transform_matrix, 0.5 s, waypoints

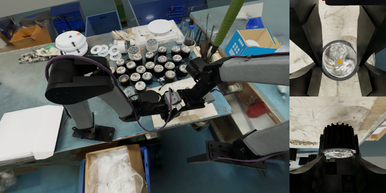R 167 -74 58, -15 33 -93, -92 -40 1, 50. L 165 -69 30, 37 -87 -34, -92 -39 0, 59. Camera -89 0 571, 49 15 -86, 16 -98 -8
right matrix: 0.368 -0.918 -0.150 0.167 -0.855 -0.397 0.334 -0.074 -0.366 0.006 -0.931 0.058; gripper: 0.050
left matrix: 0.134 -0.920 0.369 0.165 -0.310 -0.393 -0.866 -0.069 0.941 0.001 -0.337 0.030; gripper: 0.059

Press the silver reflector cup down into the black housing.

right matrix: 0.368 -0.918 -0.151 0.171 -0.855 -0.397 0.333 -0.084 -0.366 0.006 -0.931 0.077; gripper: 0.058
left matrix: 0.138 -0.920 0.367 0.164 -0.329 -0.393 -0.859 -0.067 0.934 -0.002 -0.357 0.031; gripper: 0.083
